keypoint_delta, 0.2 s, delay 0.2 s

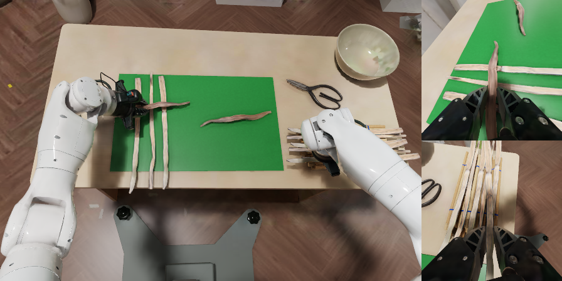R 410 807 268, 41 91 7, 18 0 -98, 14. L -142 858 434, 52 79 32, 27 21 -94, 16. Camera 890, 8 93 36, 100 -8 0

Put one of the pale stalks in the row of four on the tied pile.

R530517525509499473498499500 L500500500496497515504503485
